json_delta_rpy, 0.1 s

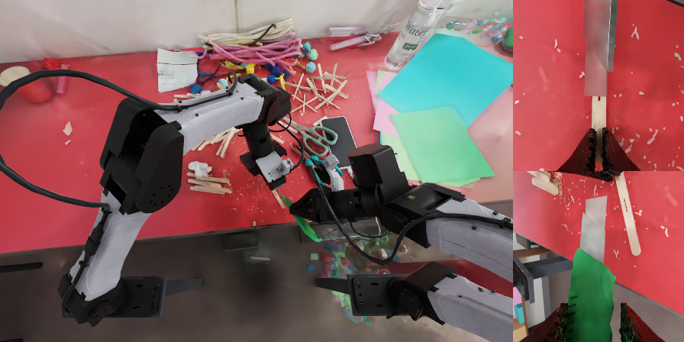R 173 -97 69, 6 76 -65, 7 -65 -75, 34. L 267 -35 15, -45 -21 -87, -46 89 2, 7. Camera 46 -8 582, 40 1 -91, -1 -100 -1

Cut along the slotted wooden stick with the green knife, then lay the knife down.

{"right": {"grip": 0.00}, "left": {"position": {"x": 0.2, "y": -0.5, "z": -0.2}, "grip": 0.03}}
